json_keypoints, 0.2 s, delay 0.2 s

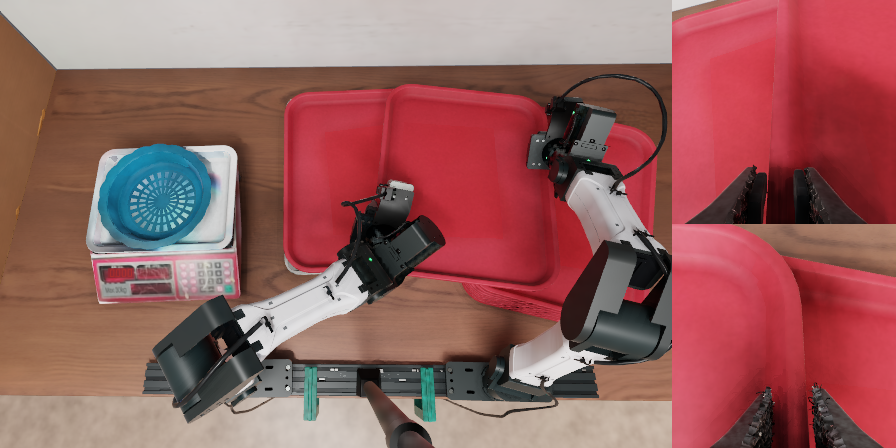R 467 -368 133, 66 -18 -73, -11 -98 15, 15. L 315 -18 161, 82 0 -58, -14 -97 -19, 13. Camera 32 45 916, 31 2 -95, 1 -100 -2
{"right": {"points": [388.1, -346.6, 220.6, 469.2, -351.3, 130.5, 465.4, -385.7, 135.7]}, "left": {"points": [216.8, -17.8, 230.7, 312.5, -33.8, 158.3, 317.0, -2.2, 164.5]}}

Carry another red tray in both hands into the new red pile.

{"right": {"points": [363.1, -410.8, 251.3, 450.7, -427.2, 170.4, 447.9, -446.7, 173.7]}, "left": {"points": [209.0, -80.8, 242.1, 309.0, -94.7, 176.6, 312.1, -75.3, 180.2]}}
